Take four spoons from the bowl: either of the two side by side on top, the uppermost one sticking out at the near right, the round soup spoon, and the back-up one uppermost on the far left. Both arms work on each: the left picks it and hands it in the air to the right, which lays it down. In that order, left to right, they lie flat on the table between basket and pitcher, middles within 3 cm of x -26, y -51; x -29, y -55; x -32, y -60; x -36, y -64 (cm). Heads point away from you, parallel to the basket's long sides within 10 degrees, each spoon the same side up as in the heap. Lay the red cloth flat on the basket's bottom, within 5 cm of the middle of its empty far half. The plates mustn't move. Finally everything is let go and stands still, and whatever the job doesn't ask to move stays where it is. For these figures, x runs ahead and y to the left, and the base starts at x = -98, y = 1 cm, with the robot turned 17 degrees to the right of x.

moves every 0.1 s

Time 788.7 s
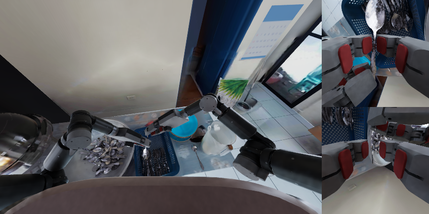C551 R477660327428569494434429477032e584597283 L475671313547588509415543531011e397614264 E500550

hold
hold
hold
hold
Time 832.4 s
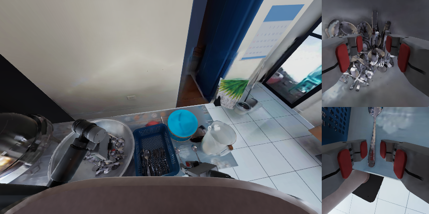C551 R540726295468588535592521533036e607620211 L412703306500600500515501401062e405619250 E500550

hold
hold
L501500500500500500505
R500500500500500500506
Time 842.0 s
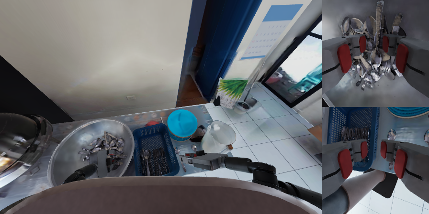C551 R533688299451582530587542528036e634612235 L409711304494590543513543411049e398618202 E500550

R494490505499500503500 L499500500500500500508
R493489505499500503500
R492489505499500503507
R493490506499500503500 L500500499500500500506
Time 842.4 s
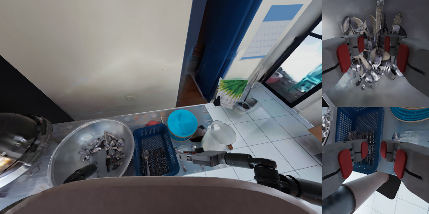C551 R530683301447580529585546527033e637609242 L408711304494590543512544411052e398618202 E500550

R492489506499500503500 L500499500
R492489505500501503500
R495493503 L500500500501500500508
R494495503499500502500
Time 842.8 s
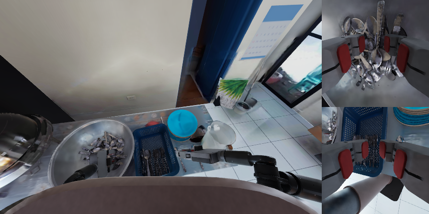C551 R527680303444578529583550526033e637608244 L409712304494590544513544411048e398618202 E500550

R490494505499500503500
R489493506499500503500 L500500500500500500507
R489494506499500503500e484513494 L501500500
R488494507499500503500e481516490
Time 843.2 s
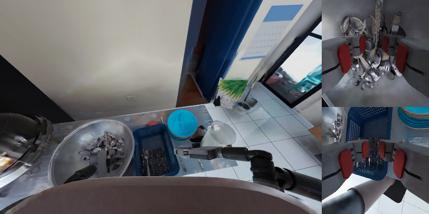C551 R522678305441576528581554525033e633610245 L408712304494590543513544411049e398618202 E500550

R486493504498501504506 L500499500500500500507
R487492505499501503500
R492495505e487508497
R490495505500500502506e485509495 L500500500500500500507
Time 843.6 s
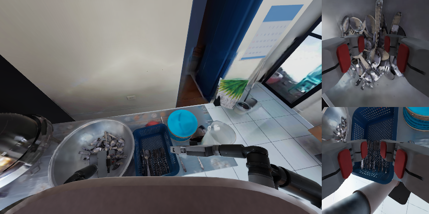C551 R518676308439574527579557524036e628614244 L408712304494590543513544411052e398618202 E500550

R487494505499500504500
R488494506499500504500
R489494507499501503500e486507500 L500499500500500500506
R488494506e483508498
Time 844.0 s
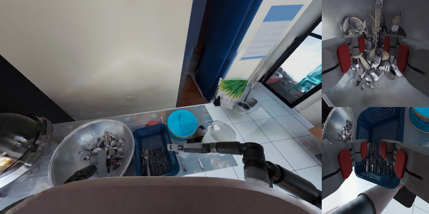C551 R513674310435572527576561522033e624616244 L408712304494590543513544411048e398618202 E500550

R487493506499500503500
R488494506499500503500 L500499500500499500506
R491495506499501502500e488505499
R490495505500500503500e487506496
